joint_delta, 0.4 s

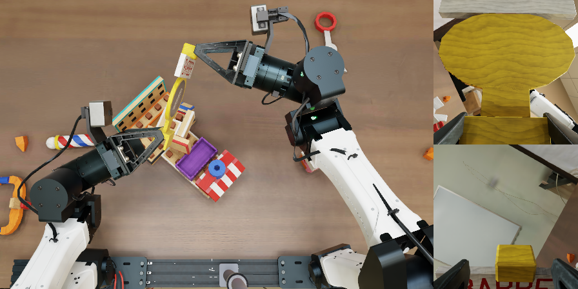R joints 18 84 59 36 -54 73, 349 12 373, 30 95 10, 45 -4 -89, 64. L joints -3 59 15 73 61 -93, 231 89 307, 39 -89 24, -44 5 90, 56. Camera 32 -2 896, 29 -1 -96, 0 -100 1

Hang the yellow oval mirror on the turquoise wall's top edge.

R520516522483524487501 L500489495499493506484
